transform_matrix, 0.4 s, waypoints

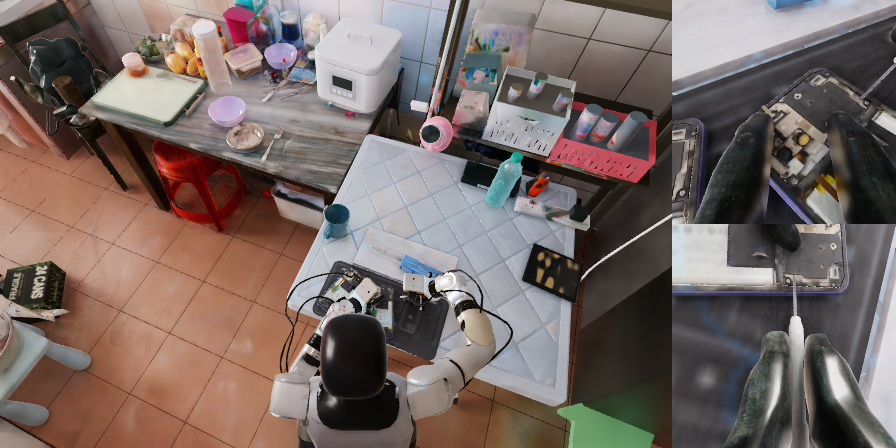R 317 -164 47, 16 59 -79, 99 -12 11, 7. L 338 -79 36, 55 -70 -46, -79 -61 0, 27. Camera -160 27 1158, 55 1 -83, -1 -100 -2
right matrix: 0.031 0.986 0.165 0.317 0.796 -0.124 0.592 -0.164 0.604 0.113 -0.789 0.047; gripper: 0.007
left matrix: 0.280 -0.790 0.546 0.338 -0.361 -0.613 -0.702 -0.079 0.889 0.000 -0.457 0.036; gripper: 0.027

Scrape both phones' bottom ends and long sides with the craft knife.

right matrix: 0.034 0.983 0.183 0.337 0.801 -0.136 0.583 -0.170 0.598 0.127 -0.792 0.050; gripper: 0.000
left matrix: 0.305 -0.784 0.541 0.336 -0.373 -0.621 -0.689 -0.076 0.876 0.009 -0.482 0.028; gripper: 0.026
